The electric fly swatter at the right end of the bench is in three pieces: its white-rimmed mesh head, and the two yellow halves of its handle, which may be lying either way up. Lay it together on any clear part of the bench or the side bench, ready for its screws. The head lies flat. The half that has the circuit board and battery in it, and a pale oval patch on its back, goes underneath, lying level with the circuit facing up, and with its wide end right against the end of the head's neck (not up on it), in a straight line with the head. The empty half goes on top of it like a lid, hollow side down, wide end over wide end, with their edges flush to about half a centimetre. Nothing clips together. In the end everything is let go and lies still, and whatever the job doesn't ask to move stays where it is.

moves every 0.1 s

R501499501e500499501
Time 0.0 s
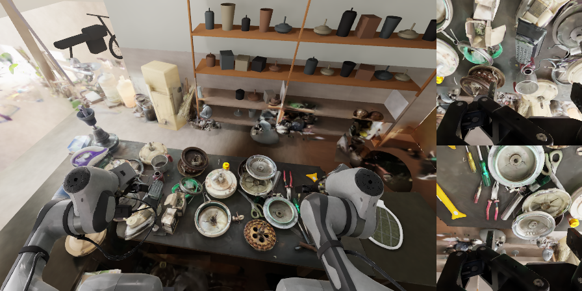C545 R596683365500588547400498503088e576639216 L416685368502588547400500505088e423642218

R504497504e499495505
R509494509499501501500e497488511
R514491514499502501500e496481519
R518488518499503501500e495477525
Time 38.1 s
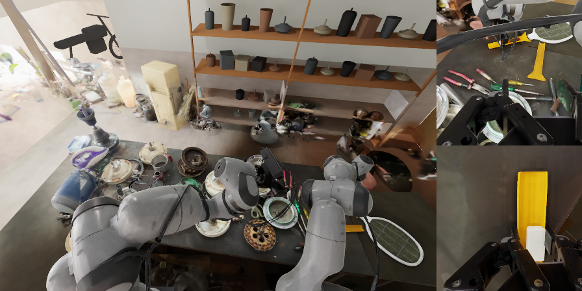C545 R685779418498600503582500557033e606661346 L575683373580557520524500403062e442615290

R500500499500500500529
R500500500500500500529
R499499501500500500520
R499479500500497500511
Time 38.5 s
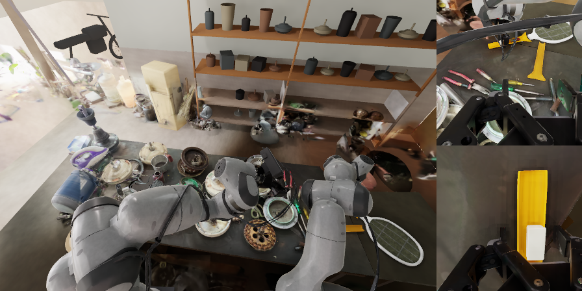C545 R685778418498600504581500558061e605660345 L575683373580557520524500403062e442615290

R499459498500494500500
R499462493500488501500
R498481489499483501500
R501501489499482499500
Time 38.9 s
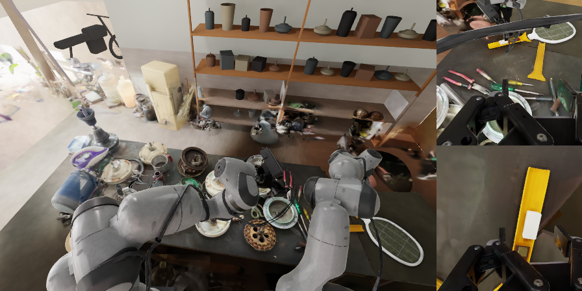C545 R685766415497600503568500573062e604653341 L575683373580557520524500403062e442615290

R500499492500482499500
R499494492500481500500
R500495489499481500500
R500498490499482500500
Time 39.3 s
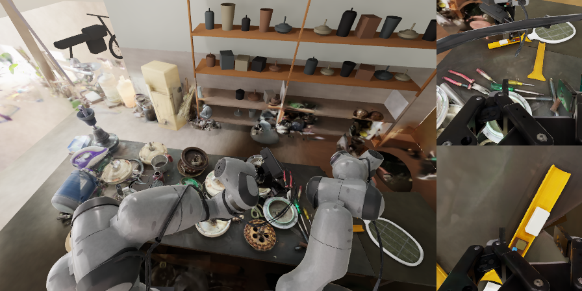C545 R685765412496600502545500589062e605650339 L575683373580557520524500403062e442615290

R499499491500482500500
R500498491500481500500
R501499490500481500500
R500499491500482500500
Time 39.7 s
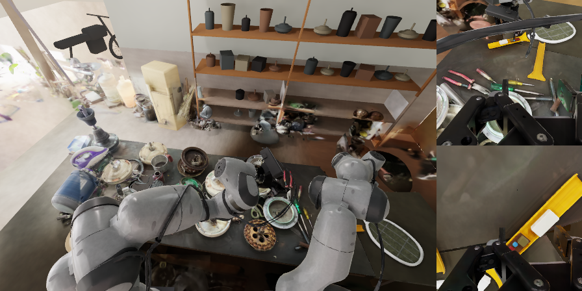C545 R685764408496600501518500598062e606647337 L575683373580557520524500403062e442615290

R500499492500482499500
R500499491500482499500
R499499491500482500500
R500500490500481500500
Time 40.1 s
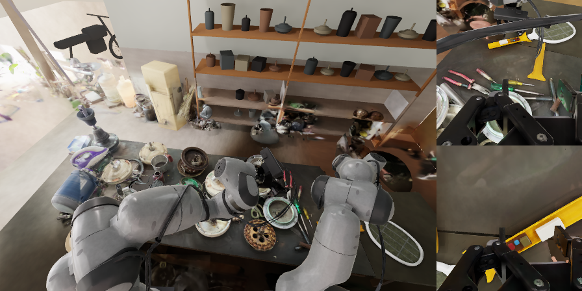C545 R685764404496600500490500599062e606644335 L575683373580557520524500403062e442615290

R501500491500481500500
R500500491500482500500
R500500492500482499500
R500500491500481499500
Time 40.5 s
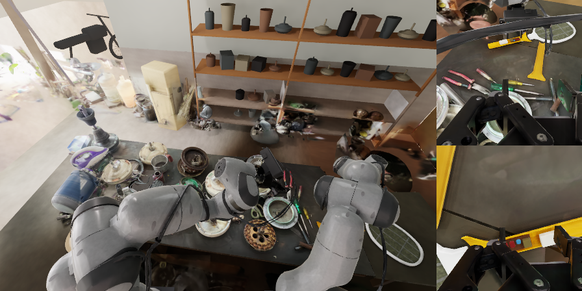C545 R685764401497600499462500593062e607642332 L575683373580557520524500403062e442615290

R499500491500481500500
R500500491500482500500
R501499491500482500500
R500500491500481500500
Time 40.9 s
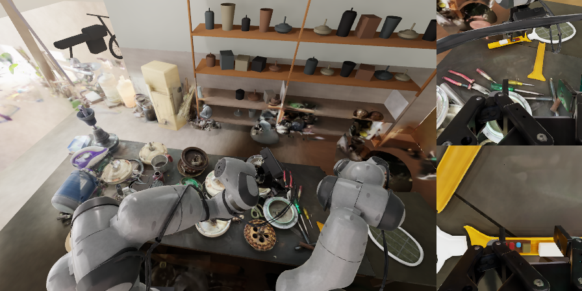C545 R684764397497600498438500578062e608640329 L575683373580557520524500403062e442615290

R500500491500481500500
R501500490501482499500
R500500491501482499500
R500500491500481500500
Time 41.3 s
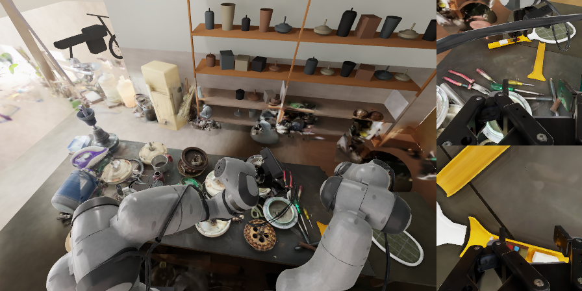C545 R684764393498600498418500557062e608637327 L575683373580557520524500403062e442615290

R500500491500481500500
R501499491500482500500
R500499491500482500500
R500500492500481500500
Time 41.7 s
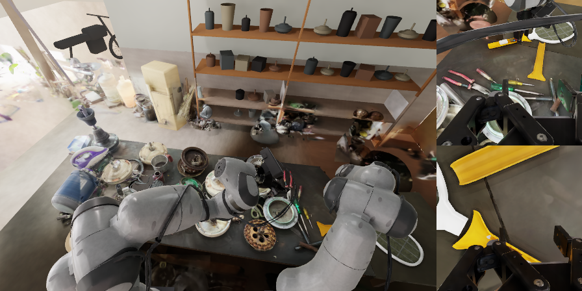C545 R684764390499600498405499532062e609635324 L575683373580557520524500403062e442615290

R500500491501481500500
R500500490501482499500
R500499491500482499500
R500500492500482500500
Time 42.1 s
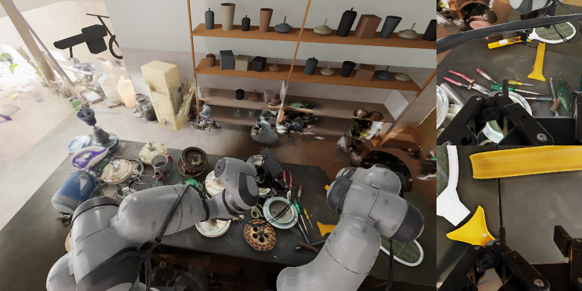C545 R684764386500600498400500504062e610633321 L575683373580557520524500403062e442615290

R500500492500482500500
R501500490500481500500
R500499491500481500500
R500500492501481500500
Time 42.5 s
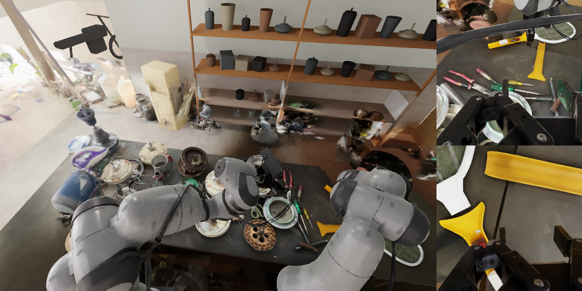C545 R684764383500600498403499476062e610632318 L575683373580557520524500403062e442615290

R501500491501482500500
R500500490500482500500
R500499491500481500500
R500500492500481500500
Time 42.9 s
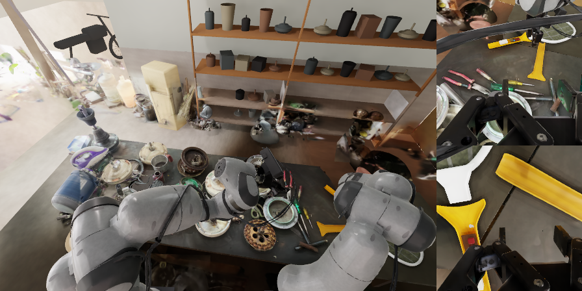C545 R683764379500600499414499449062e611630315 L575683373580557520524500403062e442615290

R500500491500482500500
R500500491500482500500
R500500491501481500500
R501500491501482500500
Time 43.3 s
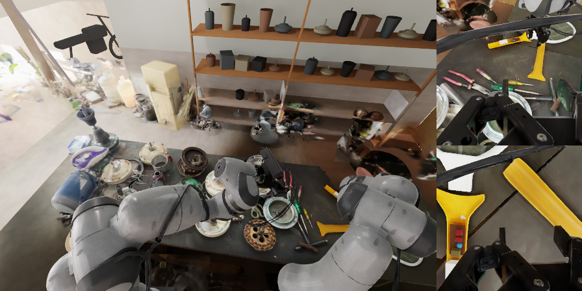C545 R683764375500600499431499427062e612629312 L575683373580557520524500403062e442615290

R501500491500482500500
R500500492500481500500
R500500492500481500500
R500501490500482500500
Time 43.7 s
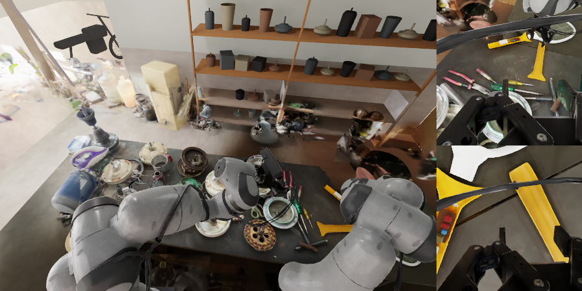C545 R683764372500600499455499411062e612628310 L575683373580557520524500403062e442615290

R500501491500482500500
R500502492501481500500
R501502491500481500500
R501503490500482500500
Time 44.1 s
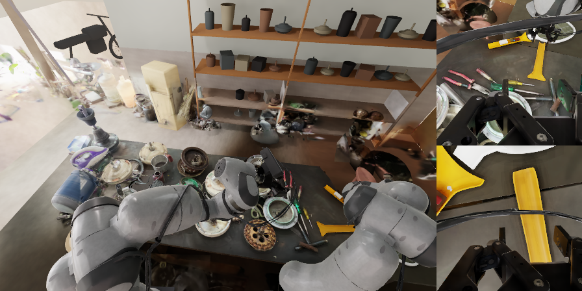C545 R683765368500600499482499402062e613627308 L575683373580557520524500403062e442615290

R500503492500482500500
R500506495500488500500
R501508497500495500500
R501509499
